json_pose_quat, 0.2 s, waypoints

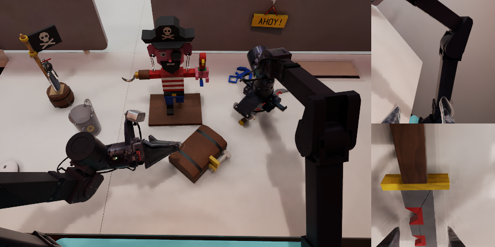R 493 -259 21, 16 -19 -97, 75 66 -1, 39. L 230 19 205, 13 -98 13, -60 3 80, 36. Camera -21 -14 690, 54 2 -84, 2 -100 -1
{"right": {"position": [0.493, -0.259, 0.021], "rotation": [0.111, 0.408, 0.905, -0.056], "gripper": 0.039}, "left": {"position": [0.230, 0.019, 0.205], "rotation": [0.699, 0.637, -0.165, 0.279], "gripper": 0.036}}

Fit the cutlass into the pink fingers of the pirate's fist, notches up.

{"right": {"position": [0.496, -0.262, 0.013], "rotation": [0.113, 0.406, 0.905, -0.055], "gripper": 0.041}, "left": {"gripper": 0.037}}
